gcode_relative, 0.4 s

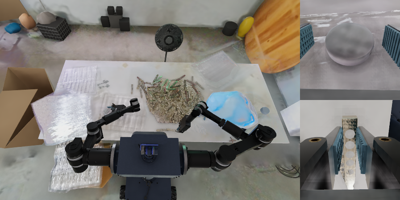R 287 -249 67, -6 19 -98, -99 12 9, 15. L 470 405 28, 16 86 -49, 98 -18 0, 75. Camera -132 5 1381, 47 0 -88, 2 -100 1

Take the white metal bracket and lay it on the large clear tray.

T1 G91 G1 X37.8 Y87.6 Z12.6 A-0.1 B0.2 C8.3 S11.0
T2 G91 G1 X-16.7 Y-58.1 Z37.0 A-5.9 B0.8 C1.0 S71.0
